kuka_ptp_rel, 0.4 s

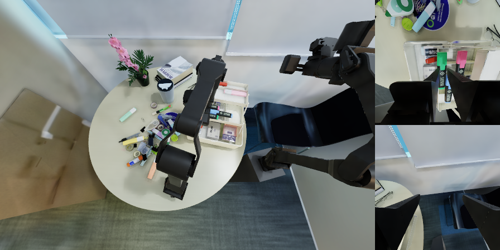R joints -22 70 74 -44 -1 1, 328 -360 285, 71 -27 -64, -38 -93 -2, 86. L joints -34 100 92 -77 -1 -98, 283 41 166, 9 -4 -100, 89 -44 10, 16. Camera 12 182 652, 41 -10 -91, -23 -97 1

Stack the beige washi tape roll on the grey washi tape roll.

L: PTP_REL {A1 0.01, A2 0.15, A3 1.64, A4 -1.41, A5 -0.04, A6 -0.01}
L: GRIP(0.4)
